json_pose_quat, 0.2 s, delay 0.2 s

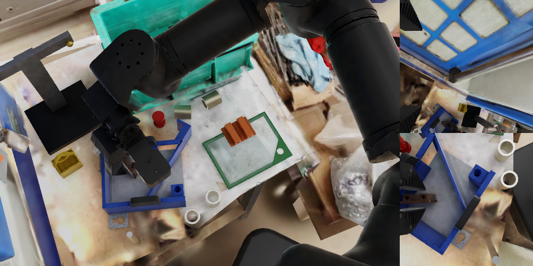R 442 -166 89, 0 1 -100, 40 92 1, 29. L 265 227 540, 56 -11 -82, -18 -98 1, 108. Camera 178 19 1032, 16 -31 -94, -88 -47 0
{"right": {"position": [0.442, -0.166, 0.089], "rotation": [0.001, 0.206, 0.979, 0.003], "gripper": 0.029}, "left": {"position": [0.265, 0.227, 0.540], "rotation": [0.032, 0.950, -0.082, 0.298], "gripper": 0.108}}

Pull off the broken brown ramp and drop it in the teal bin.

{"right": {"position": [0.440, -0.166, 0.055], "rotation": [-0.001, 0.206, 0.979, 0.002], "gripper": 0.028}}
